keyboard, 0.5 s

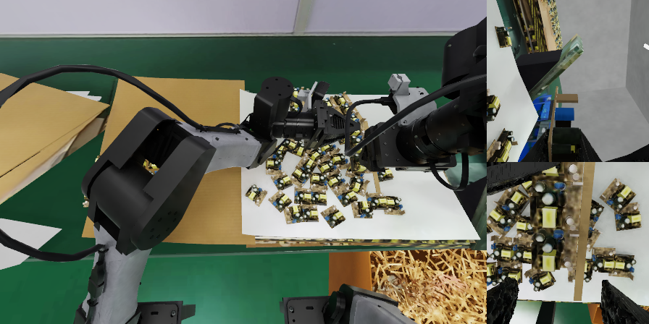R 243 357 209, 0 96 28, 100 0 -1, 59. L 229 394 303, 100 1 -5, 1 -99 -15, 16. Camera 523, 1 87 49, 100 -1 0

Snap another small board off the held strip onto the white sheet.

R> a7 f23 w12 L> x16
